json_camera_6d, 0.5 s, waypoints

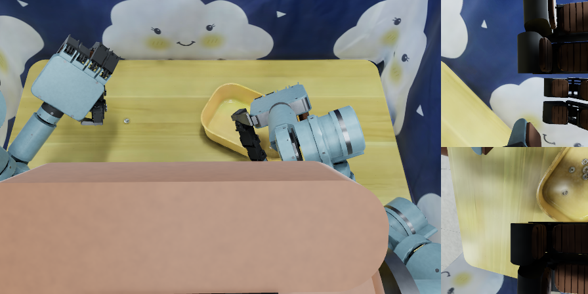R 115 -6 785, 24 86 44, -45 51 -73, 144, tips -78 -42 124, -125 -203 92, -100 -217 86, -14 -81 61, 5 -92 53. L -264 -174 802, -22 -40 89, 34 -89 -31, 20, tips -72 82 100, -70 108 105, -48 121 106, -12 82 61, 8 92 53. Camera 846, 1 -44 -90
{"right": {"position": [0.115, -0.006, 0.785], "rotation": [0.857, 0.022, -0.514, -0.454, 0.506, -0.734], "gripper": 0.144, "thumb": [-0.078, -0.042, 0.124], "index": [-0.125, -0.203, 0.092], "middle": [-0.100, -0.217, 0.086], "ring": [-0.014, -0.081, 0.061], "little": [0.005, -0.092, 0.053]}, "left": {"position": [-0.264, -0.174, 0.802], "rotation": [-0.916, -0.233, -0.327, 0.338, -0.887, -0.315], "gripper": 0.020, "thumb": [-0.072, 0.082, 0.100], "index": [-0.070, 0.108, 0.105], "middle": [-0.048, 0.121, 0.106], "ring": [-0.012, 0.082, 0.061], "little": [0.008, 0.092, 0.053]}}

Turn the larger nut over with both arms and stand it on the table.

{"right": {"position": [0.110, 0.003, 0.787], "rotation": [0.849, 0.004, -0.528, -0.458, 0.503, -0.733], "gripper": 0.145, "thumb": [-0.079, -0.043, 0.124], "index": [-0.125, -0.204, 0.092], "middle": [-0.101, -0.217, 0.086], "ring": [-0.014, -0.081, 0.062], "little": [0.005, -0.092, 0.053]}, "left": {"position": [-0.268, -0.175, 0.804], "rotation": [-0.920, -0.225, -0.320, 0.324, -0.897, -0.300], "gripper": 0.022, "thumb": [-0.072, 0.082, 0.100], "index": [-0.070, 0.108, 0.105], "middle": [-0.048, 0.121, 0.105], "ring": [-0.012, 0.082, 0.061], "little": [0.008, 0.092, 0.053]}}
